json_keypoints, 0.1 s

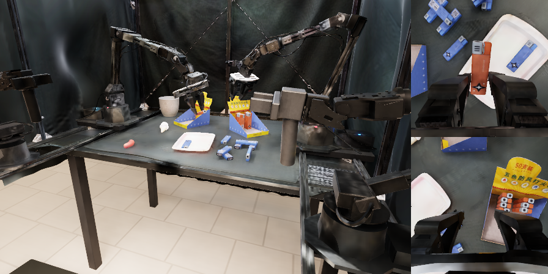R 98 -132 172, 20 43 -88, 86 -51 -6, 45. L -62 -12 135, -4 -39 -92, -74 63 -24, 24. Camera -979 -378 350, 89 33 -32, 35 -94 0
{"right": {"points": [74.1, -183.2, 277.9, 69.9, -115.1, 174.0, 125.7, -148.6, 170.2]}, "left": {"points": [-56.9, 35.3, 245.3, -78.1, 2.1, 129.8, -45.9, -25.6, 140.1]}}

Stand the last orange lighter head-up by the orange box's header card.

{"right": {"points": [59.2, -167.6, 291.1, 48.8, -91.3, 193.3, 108.9, -118.3, 188.1]}, "left": {"points": [-35.0, 63.8, 260.6, -48.0, 6.4, 155.5, -31.4, -3.4, 160.7]}}
